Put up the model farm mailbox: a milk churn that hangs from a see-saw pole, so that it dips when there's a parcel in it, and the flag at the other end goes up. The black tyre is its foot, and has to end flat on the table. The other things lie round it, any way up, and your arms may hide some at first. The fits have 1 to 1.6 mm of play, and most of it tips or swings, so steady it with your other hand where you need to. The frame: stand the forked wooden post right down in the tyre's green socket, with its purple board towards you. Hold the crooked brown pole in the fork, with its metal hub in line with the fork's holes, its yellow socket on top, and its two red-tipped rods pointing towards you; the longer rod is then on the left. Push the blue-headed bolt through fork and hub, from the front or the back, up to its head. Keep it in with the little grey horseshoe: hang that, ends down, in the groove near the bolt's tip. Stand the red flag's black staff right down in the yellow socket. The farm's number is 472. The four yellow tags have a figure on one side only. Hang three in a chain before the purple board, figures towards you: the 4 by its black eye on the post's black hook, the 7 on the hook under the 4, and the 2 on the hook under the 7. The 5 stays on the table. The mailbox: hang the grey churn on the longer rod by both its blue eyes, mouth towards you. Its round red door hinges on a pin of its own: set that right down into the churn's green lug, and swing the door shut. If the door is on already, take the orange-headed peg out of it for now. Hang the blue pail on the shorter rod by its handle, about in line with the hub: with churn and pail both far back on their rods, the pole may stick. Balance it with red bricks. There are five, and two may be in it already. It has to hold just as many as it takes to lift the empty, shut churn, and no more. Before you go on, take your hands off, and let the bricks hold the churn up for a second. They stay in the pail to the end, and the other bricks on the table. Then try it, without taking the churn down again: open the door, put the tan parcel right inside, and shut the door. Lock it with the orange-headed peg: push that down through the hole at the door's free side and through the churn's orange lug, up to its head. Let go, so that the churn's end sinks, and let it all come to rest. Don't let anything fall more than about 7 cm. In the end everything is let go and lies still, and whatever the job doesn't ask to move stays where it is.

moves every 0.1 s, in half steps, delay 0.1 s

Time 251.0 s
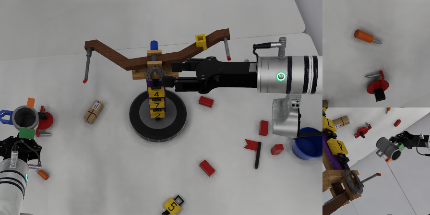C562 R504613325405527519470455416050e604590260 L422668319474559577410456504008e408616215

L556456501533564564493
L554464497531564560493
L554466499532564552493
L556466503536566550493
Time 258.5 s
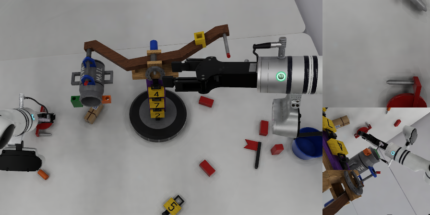C562 R504613325405527519470455416050e604590260 L419694345490586550401488500028e413608254

L500500500500500500483
L500500500500500500490
L500500500500500500490
L498500500500500500490
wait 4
L500478500
L500456500
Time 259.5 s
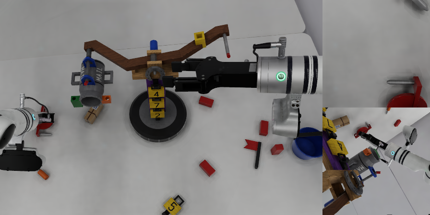C562 R504613325405527519470455416050e604590260 L419693344490586550401488501021e413608253

L508430498509512510490
L516420493519522519490
L537408476534538532490
L552398462544548540490
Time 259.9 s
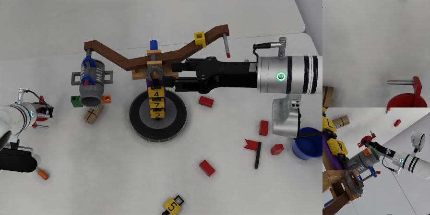C562 R504613325405527519470455416050e604590260 L424675344488576564405473514021e407609244

L565404445548552542490
L563410439550552544490
L559424435546552542490
L553432437544548540490e477488391
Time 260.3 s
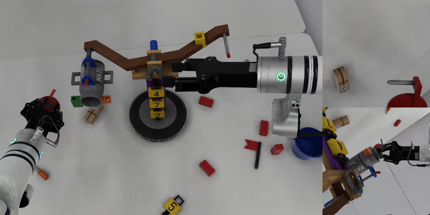C562 R504613325405527519470455416050e604590260 L439656333500546589428438533021e402612222

L543444446540544538490
L544452454536542536490
L536466470530534532490
L531478477523530527490
